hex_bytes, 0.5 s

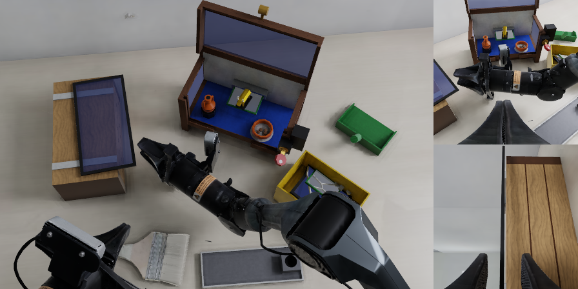R -136 859 420, -80 1 60, 1 100 -1, 28. L -134 670 195, 42 47 77, 87 2 -49, 0. Camera 950, 0 89 45, 100 0 0

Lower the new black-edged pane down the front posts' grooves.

8057EE8C68037FF7FFB8B800800800800800800FFF
